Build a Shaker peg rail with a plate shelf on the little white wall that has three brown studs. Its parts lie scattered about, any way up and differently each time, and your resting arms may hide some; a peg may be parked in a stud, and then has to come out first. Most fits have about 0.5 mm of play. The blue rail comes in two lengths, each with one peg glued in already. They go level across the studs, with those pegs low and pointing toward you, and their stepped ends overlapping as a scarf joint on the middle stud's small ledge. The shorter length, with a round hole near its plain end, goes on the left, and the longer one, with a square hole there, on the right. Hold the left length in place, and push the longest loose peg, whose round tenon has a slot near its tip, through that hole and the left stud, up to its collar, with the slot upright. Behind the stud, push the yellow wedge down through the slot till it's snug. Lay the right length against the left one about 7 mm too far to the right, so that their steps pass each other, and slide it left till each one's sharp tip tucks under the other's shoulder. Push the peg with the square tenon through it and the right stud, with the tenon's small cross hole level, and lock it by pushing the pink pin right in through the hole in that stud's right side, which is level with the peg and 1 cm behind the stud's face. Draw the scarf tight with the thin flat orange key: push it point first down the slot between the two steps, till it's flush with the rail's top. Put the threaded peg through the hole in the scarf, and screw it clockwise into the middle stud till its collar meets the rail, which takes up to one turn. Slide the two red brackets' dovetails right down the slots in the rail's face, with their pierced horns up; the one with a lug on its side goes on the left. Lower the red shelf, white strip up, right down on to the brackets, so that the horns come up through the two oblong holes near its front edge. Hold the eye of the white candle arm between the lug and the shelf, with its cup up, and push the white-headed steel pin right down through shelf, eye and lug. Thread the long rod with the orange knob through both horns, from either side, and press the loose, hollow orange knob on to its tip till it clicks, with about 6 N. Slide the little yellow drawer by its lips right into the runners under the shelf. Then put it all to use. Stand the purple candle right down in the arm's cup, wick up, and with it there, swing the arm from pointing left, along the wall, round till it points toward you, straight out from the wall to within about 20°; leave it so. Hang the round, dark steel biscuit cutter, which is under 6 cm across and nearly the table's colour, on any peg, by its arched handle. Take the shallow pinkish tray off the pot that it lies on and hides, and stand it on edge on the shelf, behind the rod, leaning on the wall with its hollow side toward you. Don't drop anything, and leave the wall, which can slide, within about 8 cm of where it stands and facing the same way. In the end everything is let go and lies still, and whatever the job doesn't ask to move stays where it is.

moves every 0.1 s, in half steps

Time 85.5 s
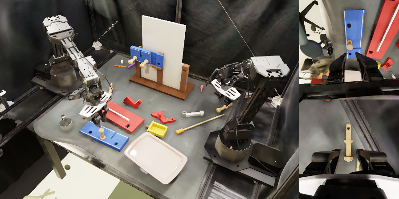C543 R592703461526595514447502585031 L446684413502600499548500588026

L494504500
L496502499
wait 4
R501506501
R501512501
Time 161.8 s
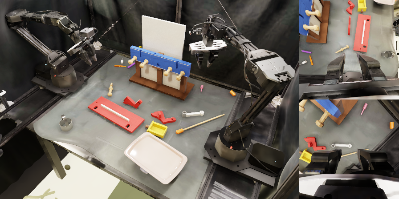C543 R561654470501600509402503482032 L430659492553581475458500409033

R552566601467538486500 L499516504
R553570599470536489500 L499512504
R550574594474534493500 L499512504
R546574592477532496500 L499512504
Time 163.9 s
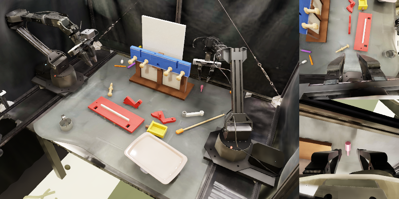C543 R574705509492593464403500523032 L430660492552582476458500409033

R497478500
R496482502
R500490500
R499496501
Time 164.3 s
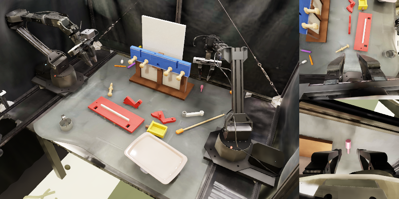C543 R574703509491593465403500524032 L430660492552582476458500409033

R497498500
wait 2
R497492494
R496486486
R496468475504498498500
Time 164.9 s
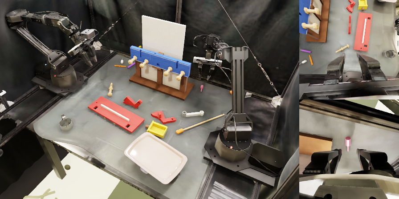C543 R574701507492593465403500524032 L430660492552582476458500409033

R495454466506498497500
R493434454511496497500
R490424442514494496500
R487420431518490498500
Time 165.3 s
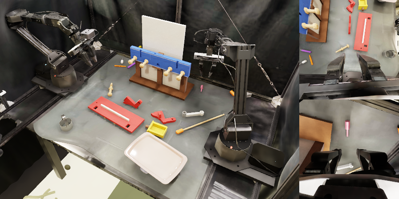C543 R572688499494596472402500521032 L430660492552582476458500409033

R483422426520488499500
R477430418521482500500
R476438413524476500500
R468446410530470500500
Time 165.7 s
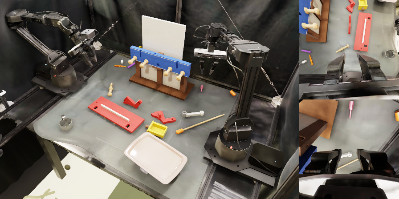C543 R568674484496599487401497511032 L430660492552582476458500409033

R464454406533464500500
R459462402537458501500
R457468402540456504500
R461478403544454505500
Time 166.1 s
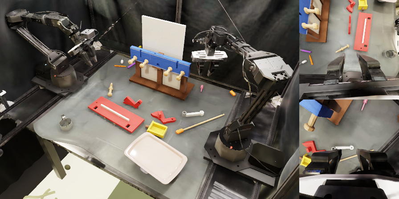C543 R561664467494599511401495485032 L430660492552582476458500409033

R465486401548452506500
R467496403551452509500
R468504407552452511500
R466512421543452512500
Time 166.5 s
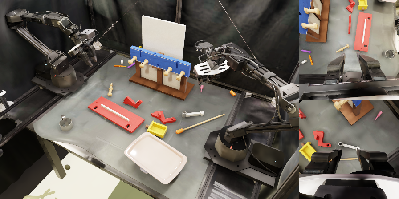C543 R555660449478589541410498456032 L430660492552582476458500409033

R462516431536452511500
R462520447524456506500
R461522460514462502500
R469524475504472496500
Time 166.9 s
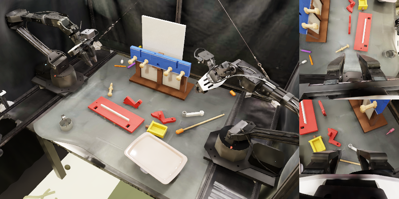C543 R549660438461579548424502435032 L430660492552582476458500409033

R472522486501478493500
R483522495498486493500
R489520503497494492500
R493518507495498493500
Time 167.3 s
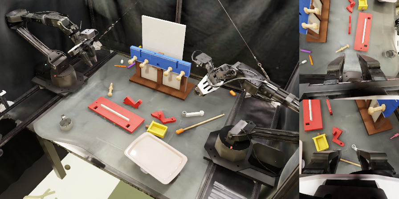C543 R547660436458578547429504430032 L430660492552582476458500409033

R495518509495500493500
R495518509495500493500
R496518507494500492500
R496516504494500495500
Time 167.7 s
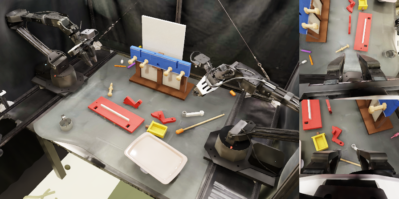C543 R547662437460579545429504430032 L430660492552582476458500409033

R497508503
R499504501
hold
hold
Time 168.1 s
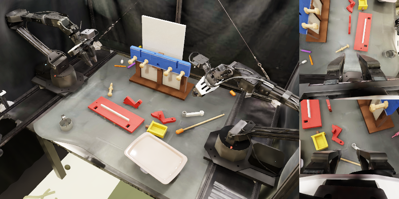C543 R546663437460580544429504430032 L430660492552582476458500409033

hold
R500482503 L500482500
R501466501503500503500 L500468503
R501432499506500505500 L499434504497500494500
R504408496507500507500 L496412504497500492500
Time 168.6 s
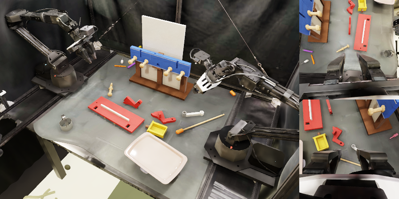C543 R547656437460579545429504430032 L429654493552582476458500409033

R508394491507500507500 L489396506495498490500
R512392487509500508500 L485394508497500489500
R515404484509500508500 L482404508497500489500
R516418482507500507500 L479418508497500492500
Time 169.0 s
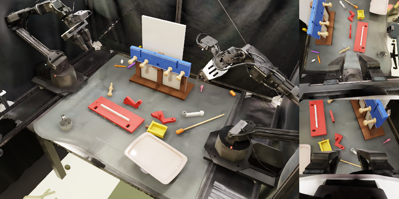C543 R548640435457576548429504430032 L427638494557578475459501409033

R513438485506500505500 L482438505495500493500
R512452487504500504500 L485452505497500494500
R507470490 L492470503
R503482494 L494482500
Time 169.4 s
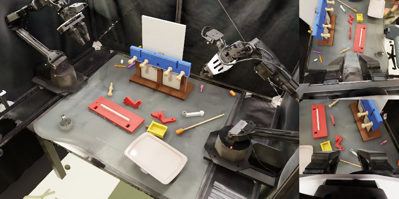C543 R550634434456575550429505430032 L425632495558577474458501409033

R500490497 L499488499
R500492497 L499490499
R500492497 L500492500
R501492499 L499494499
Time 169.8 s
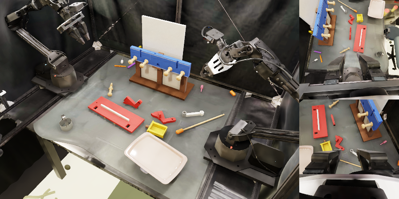C543 R550634434456574550429505430032 L425632495559577474459501409033

R500494497 L499494499
R501496499 L499496499
hold
hold
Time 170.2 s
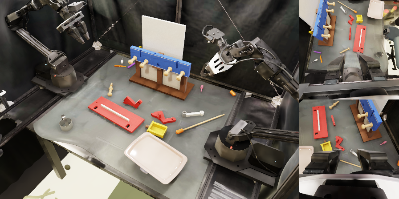C543 R550633433455574550429505430032 L424631495559576474459501409033

hold
hold
R505508512500506500500 L506516497
R508516526501512499500 L510532495500500503500
R517528547495524493500 L518564492503500506500
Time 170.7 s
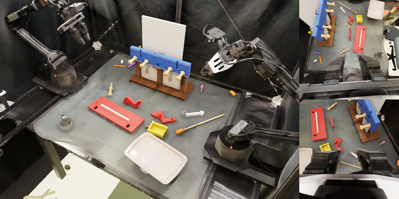C543 R551633436457573553426505433032 L425633495559576474459501409033

R520540561487532488500 L522588490505500510500
R520548577466540481500 L519604490505502512500
R519550584452544478500 L517610491505500512500
R519548592445546477500 L510600495505500510500
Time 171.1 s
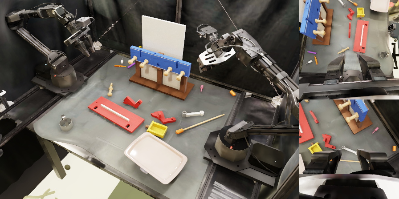C543 R554641448478587544413503451032 L429648493555579475458501409033

R519548595442546478500 L507588498505500510500
R526552599445546480500 L501568499503500508500
R535556602449544481500 L500554500502500507500
R545560602457542482500 L499534501
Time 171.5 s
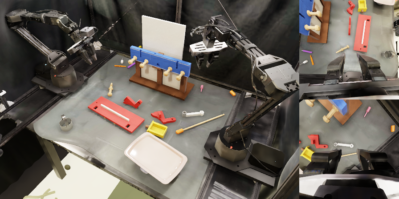C543 R558651466498599515403502476032 L430658492553581475458500409033

R549562604461540484500 L499522501
R553568602467538486500 L499516504
R558570600470538489500 L499514504
R556574596474534493500 L499514504
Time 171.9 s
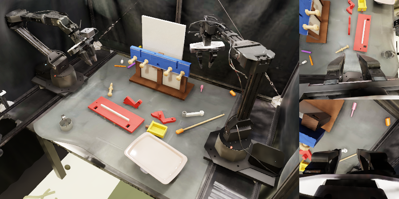C543 R567664484507599493400507497032 L430659492553581475458500409033

R552574592476532497500 L499512504
R543576584479528503500 L500508503
R535576580481526507500 L499506501
R525572574483524509500
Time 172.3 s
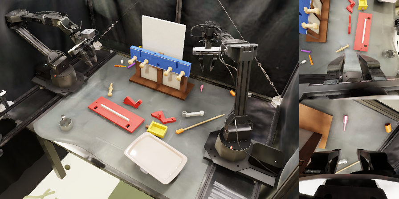C543 R573681499504597477401507512032 L430660492552582476458500409033

R518570567485520511500
R511562553488518513500
R507554544491514513500
R504546528493512510500
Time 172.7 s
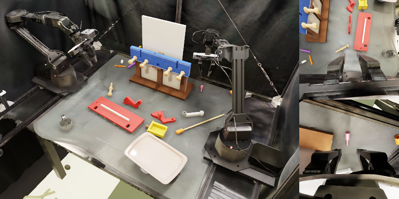C543 R574696508495594467402502521032 L430660492552582476458500409033

R502542518493508507500
R500530506497506506500
R499518499
hold
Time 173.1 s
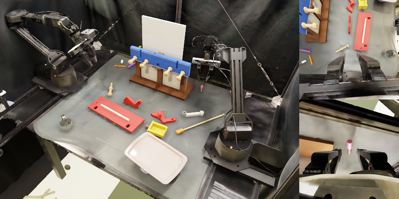C543 R573704509492593464403500523032 L430660492552582476458500409033

R504492496
R506484497
R506482497
R506480497
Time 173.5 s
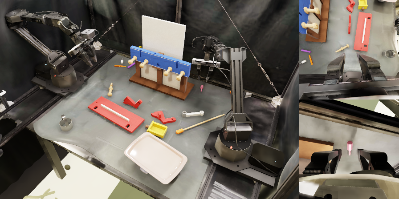C543 R573705509492593464403500523032 L430660492552582476458500409033

R503480497
R504480498
R504480501
R503484503
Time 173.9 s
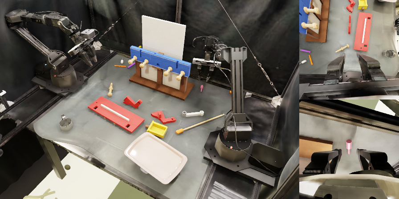C543 R574704509491593465403500524032 L430660492552582476458500409033

R500488503
R499492501
R499496501
hold
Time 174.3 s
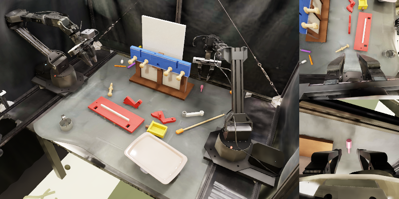C543 R574703509491593465403500524032 L430660492552582476458500409033

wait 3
R500492494
R498486487501498499500
R497468473504496498500
R497454465506496497500
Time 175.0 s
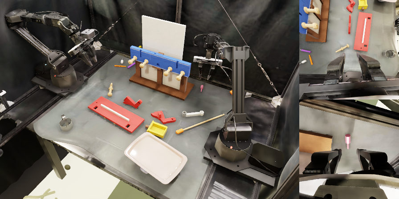C543 R574698506492594467403500524032 L430660492552582476458500409033

R492438452510494498500
R486426441513492498500
R481422429515488498500
R479424422518484498500
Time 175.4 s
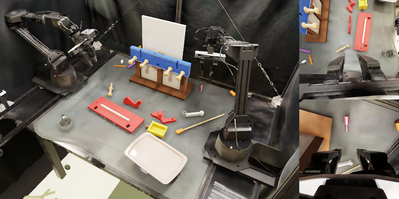C543 R572684496494597475402499521032 L430660492552582476458500409033

R473432416523478499500
R469440412524476500500
R461448406527468500500
R458454403531464501500
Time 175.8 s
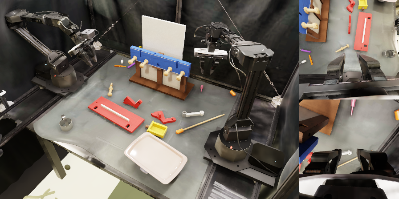C543 R567671480496600492400496506032 L430660492552582476458500409033

R455464400537458501500
R455470400541454502500
R459482399544452505500
R462488399548452506500
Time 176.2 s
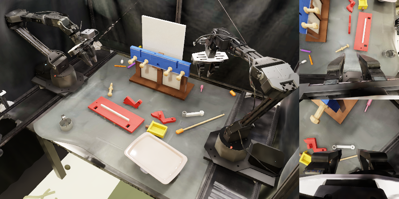C543 R560662462491598519402496478032 L430660492552582476458500409033

R465498401549450509500
R465506404550448510500
R465516417543450512500
R459518428537452512500
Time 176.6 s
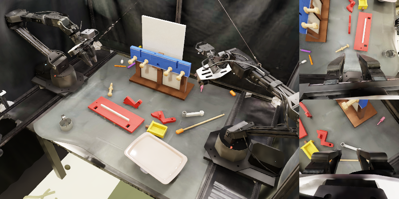C543 R554659446473585545413499450032 L430660492552582476458500409033

R460522445524458506500
R458524457514460499500
R465526474504468496500
R469526483500476492500
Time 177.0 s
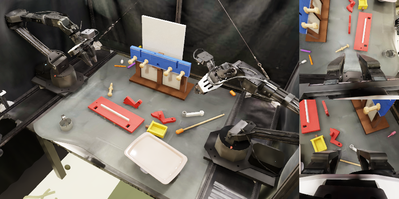C543 R548660438460578548426503433032 L430660492552582476458500409033

R481524494497488492500
R487522499494492492500
R493520505495498493500
R495520506494498492500
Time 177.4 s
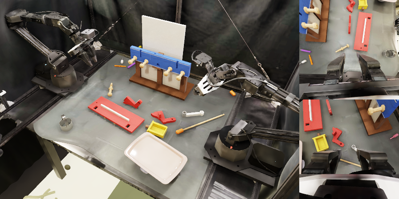C543 R547660437458578547429504430032 L430660492552582476458500409033

R495520506494498492500
R495522506493498493500
R496516504496500496500
R497510503
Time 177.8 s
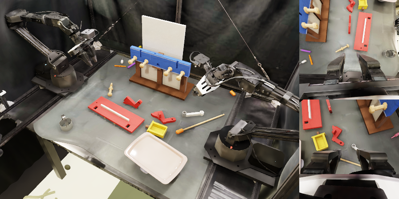C543 R546662437460580545429504430032 L430660492552582476458500409033

R499506501
hold
hold
hold
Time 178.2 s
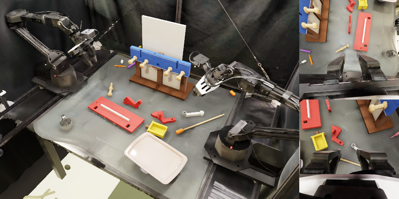C543 R546662437460580545429504430032 L430660492552582476458500409033

hold
R499484499 L500484500
R499466499501500501500 L501466501500500497500
R501432499504500504500 L500432503498500493500
R504408496507500507500 L497408503498500490500
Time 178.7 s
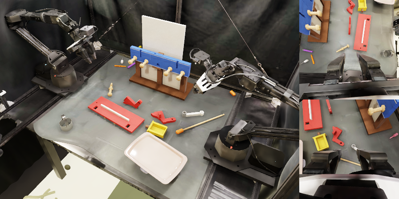C543 R547657437460580545429504430032 L429654493552582476458500409033

R510394492509500508500 L492396506497498489500
R512392487509500508500 L486394506497500489500
R516404485509500508500 L482406505495500490500
R515416484507500507500 L482418505495500493500
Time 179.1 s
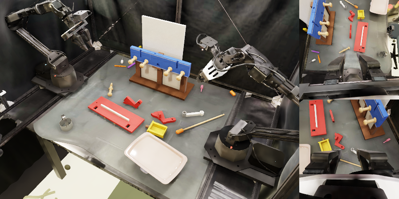C543 R548641435457576548429504430032 L427638495557578475459501409033

R514436488506500505500 L485438505495500493500
R511450488504500504500 L487452502497500494500
R508468494 L492470500
R504480496 L496484499
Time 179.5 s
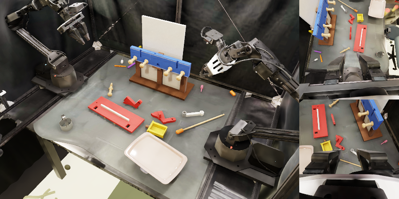C543 R550634433456575550429504430032 L424632496559577475459501409033

R504488498 L500490497
R503490500 L500490497
R503490500 L500490497
R503490500 L500492497
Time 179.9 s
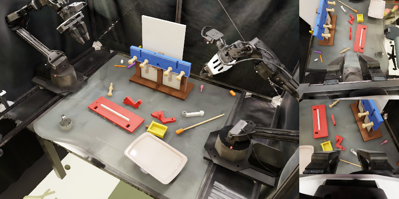C543 R550634433456575550429504430032 L424632495559577475459501409033

R503492500 L500496497
R503496500
hold
hold
